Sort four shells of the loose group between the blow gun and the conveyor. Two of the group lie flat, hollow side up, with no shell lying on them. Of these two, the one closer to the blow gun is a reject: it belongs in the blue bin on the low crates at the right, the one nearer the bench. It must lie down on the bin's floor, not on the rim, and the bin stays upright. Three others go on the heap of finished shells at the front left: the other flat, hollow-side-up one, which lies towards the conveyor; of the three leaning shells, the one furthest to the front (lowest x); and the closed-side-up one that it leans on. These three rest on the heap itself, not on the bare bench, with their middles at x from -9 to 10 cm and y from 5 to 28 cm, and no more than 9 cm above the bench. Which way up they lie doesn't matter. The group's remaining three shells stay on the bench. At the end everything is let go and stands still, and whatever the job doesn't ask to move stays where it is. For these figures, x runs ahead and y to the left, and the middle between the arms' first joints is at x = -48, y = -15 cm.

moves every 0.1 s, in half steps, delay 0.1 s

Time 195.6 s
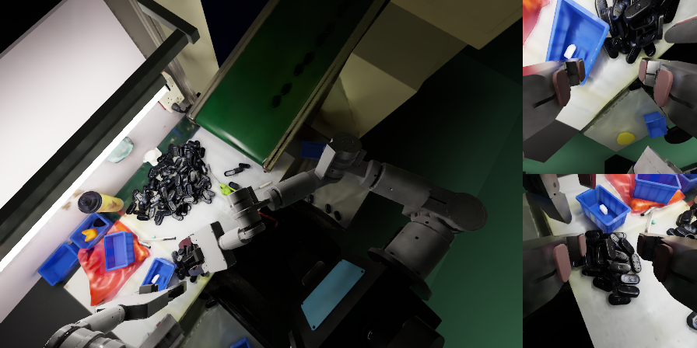C578 R433730210438573471459501591100e564668292 L416731182506600494599495510102e418688144

R509480512
R504490506
hold
hold
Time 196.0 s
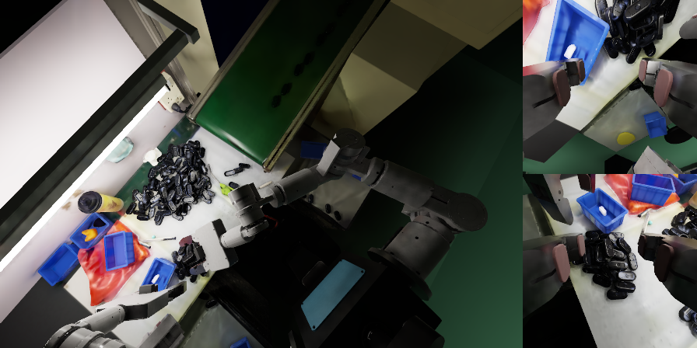C578 R435726212437572471459501591101e565667295 L416731182506600494599495510102e418688144

hold
R506502504e502508504
R519506517496504494500e506524508
R536512536493512488500e509544512
R545516560491520486500e515564517
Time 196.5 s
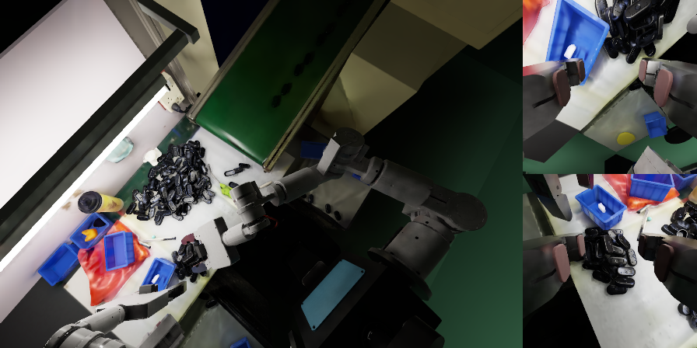C578 R439727216440575472463504593101e566672296 L416731182506600494599495510102e418688144

R552520591489528483500e521580519
R558526625487538481500e527588517
R565534653487546479500e531590516
R574542668487550479500e535586514
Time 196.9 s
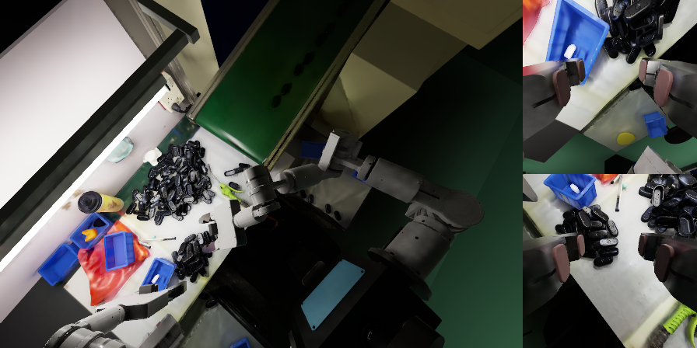C578 R450732237443580480486514598101e570685299 L416731182506600494599495510102e418688144

R580546666487552479500e536580510
R581550650489548481500e534568506
R571542613491538486500e528552503
R545528566494522490500e516528503
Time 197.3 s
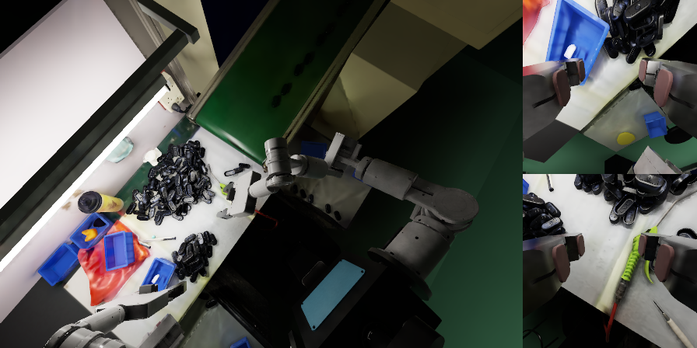C578 R468742273452587494527522594101e577701301 L416731182506600494599495510102e418688144

R519510525498508496500e506510500
R504500504
hold
hold
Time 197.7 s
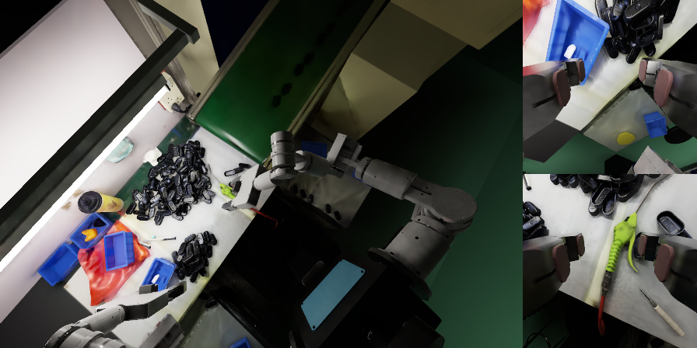C578 R470744276453588495530522593101e579704301 L416731182506600494599495510102e418688144

hold
R502510500500496500500
R504518500500490500500
R504520502500492500500
R502516502
R500514500
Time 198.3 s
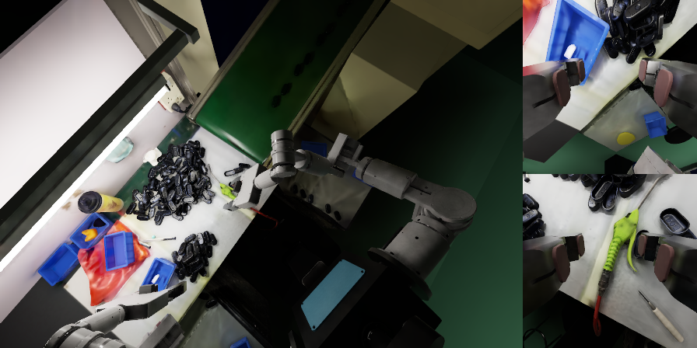C578 R471747276453588492526522594101e580706302 L416731182506600494599495510102e418688144

R500512500
R500510500
R502508500
R506504498
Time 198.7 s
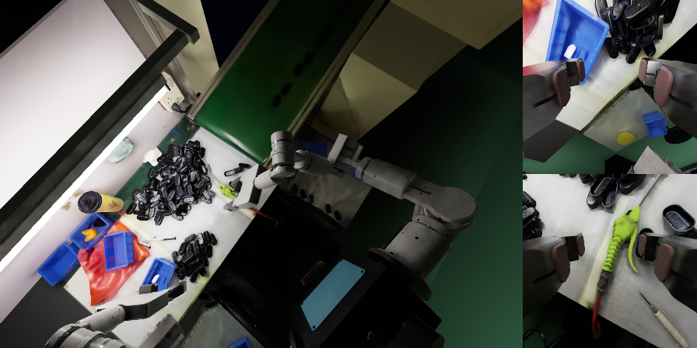C578 R471749275453588492526522594101e581707302 L416731182506600494599495510102e418688144

R508500498
R514500505
R520502511
R523502515
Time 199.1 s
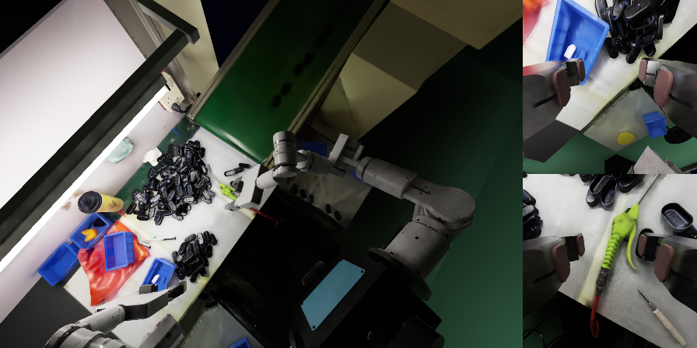C578 R472749276453588492525522594101e582708303 L416731182506600494599495510102e418688144

R523502517
R517502515
R519502513
R523500515
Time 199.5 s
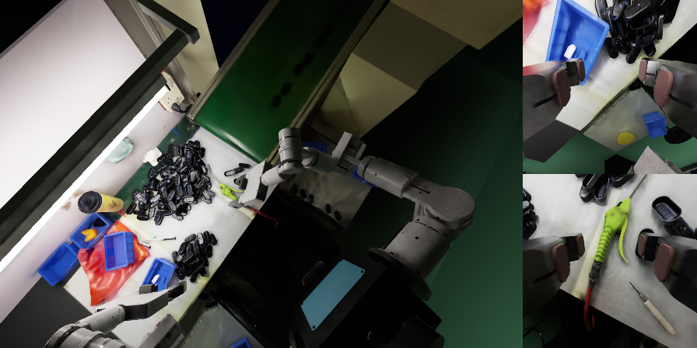C578 R477749279453588492525522594101e585709306 L416731182506600494599495510102e418688144

R519502513
R517502513
R519500513
R515500513e515496519
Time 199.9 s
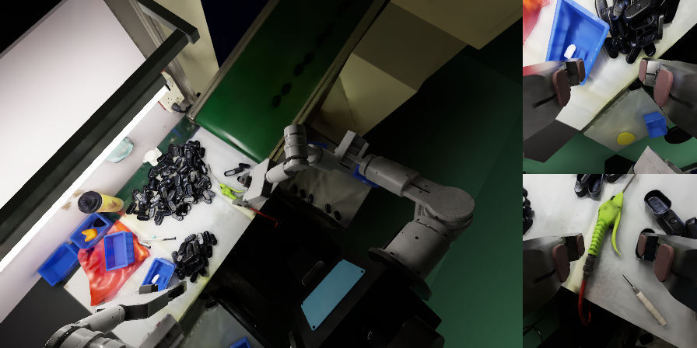C578 R481749282453588492526522594101e589710308 L416731182506600494599495510102e418688144

R512500509e513494519
R508490506
R502478502
R498476500
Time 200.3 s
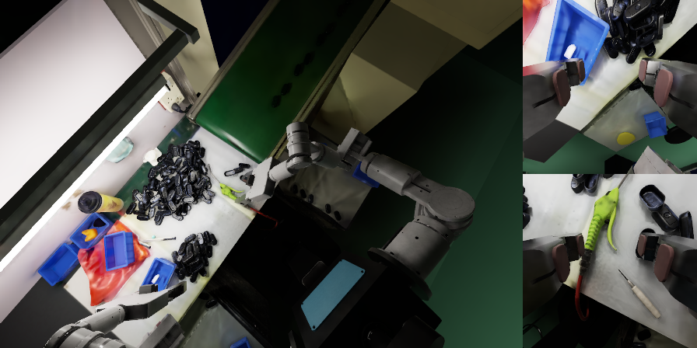C578 R484748283453588492526522594101e588708310 L416731182506600494599495510102e418688144

R502486510503504486500
R505496520507506472500
R503494520508504468500
R503494518508504468500
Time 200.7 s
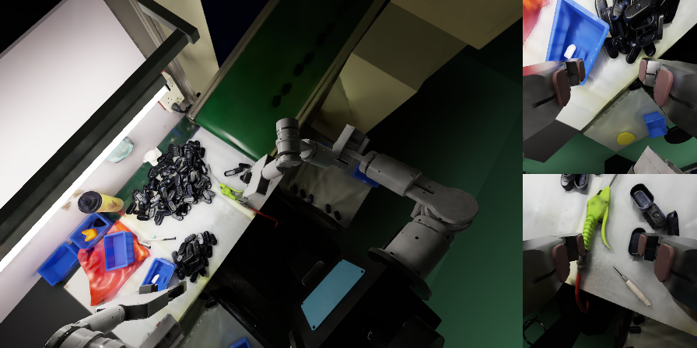C578 R484746287468595497532514594101e581697308 L416731182506600494599495510102e418688144

R502494510505502482500
R504488508502500492500
R507484518502502492500
R505482524504502490500
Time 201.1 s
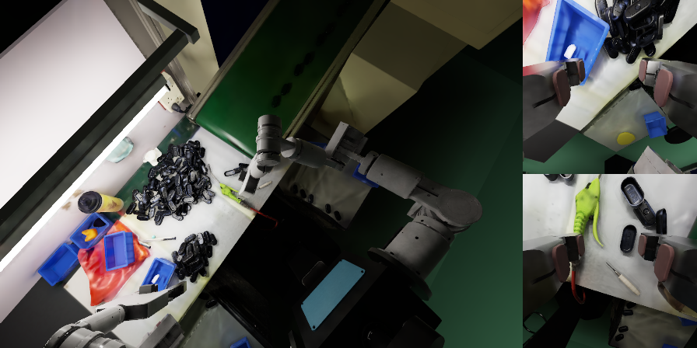C578 R486744290479598500535508593101e573686305 L416731182506600494599495510102e418688144

R505482520502500490500
R505482520502502492500
R507482520502502492500
R507480520502500490500e490448498
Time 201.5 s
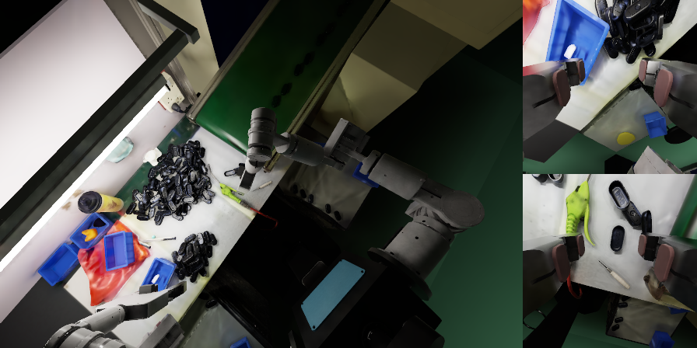C578 R487741295486599502537503593101e571677304 L416731182506600494599495510102e418688144

R503486514502500492500e494458500
R500492508
hold
hold
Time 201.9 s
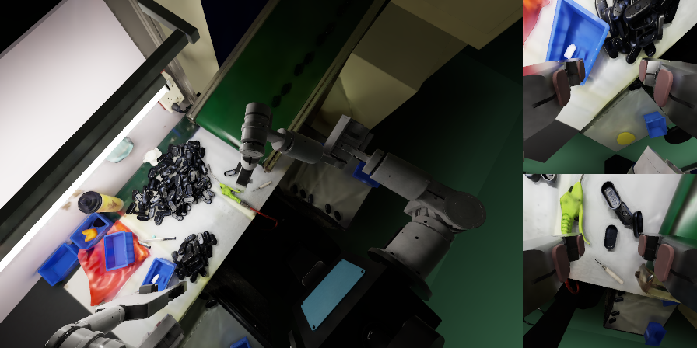C578 R487739297489599503537501593101e569672303 L416731182506600494599495510102e418688144

hold
R500512500500500500460
R498524500500502500460
R498530500500502500496
R498526500500500498491
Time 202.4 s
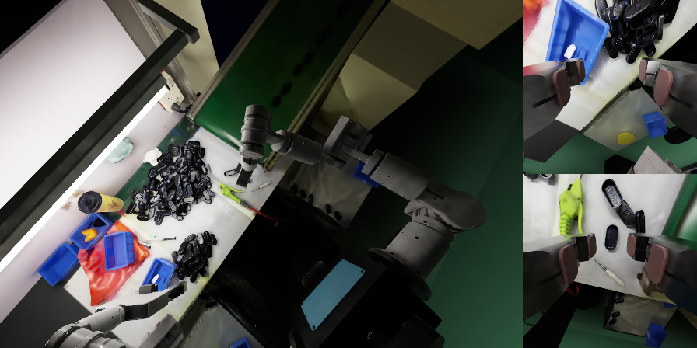C578 R487742296489599503537501593056e570673303 L416731182506600494599495510102e418688144

R500518500
R500516502
R498518500
R500518500
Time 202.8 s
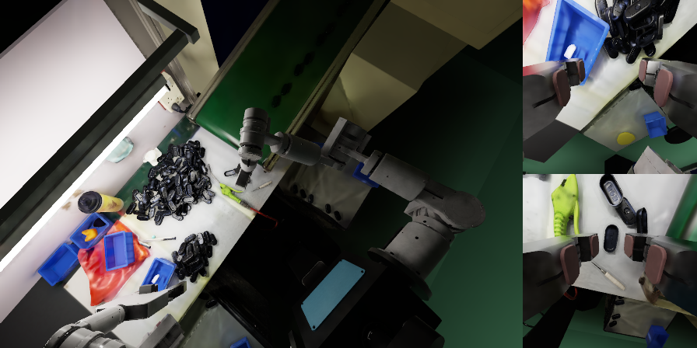C578 R487746297490599503538501593052e570675303 L416731182506600494599495510102e418688144

R500516500
R500514500500502498505
R500514500e502494504
R500512500e504496506
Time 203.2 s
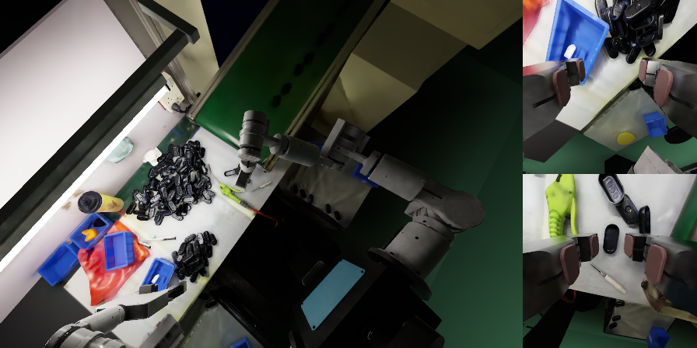C578 R487750296491600503538501593052e570677303 L416731182506600494599495510102e418688144

R498510502
R500506500
R500506500
R500506500
